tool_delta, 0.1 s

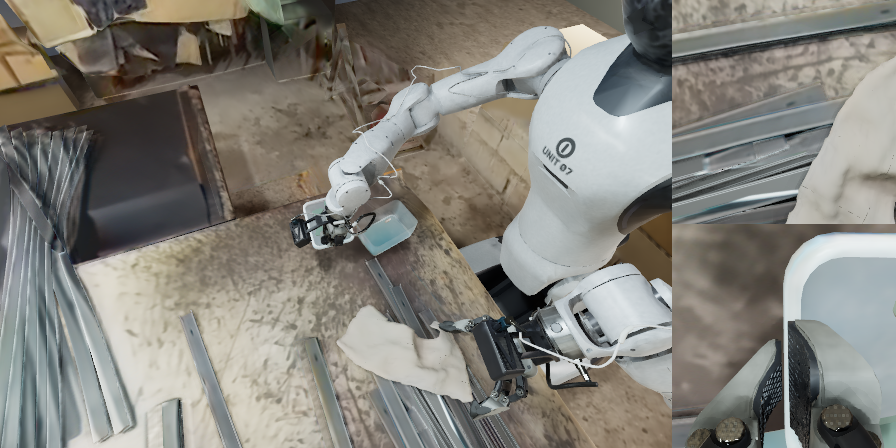R -15 848 548, -19 98 -5, -29 -1 96, 2. L 184 593 148, -79 59 -16, -19 2 98, 120. Camera 909, 0 81 59, 100 0 0

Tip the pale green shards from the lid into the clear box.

R496498463504501483498
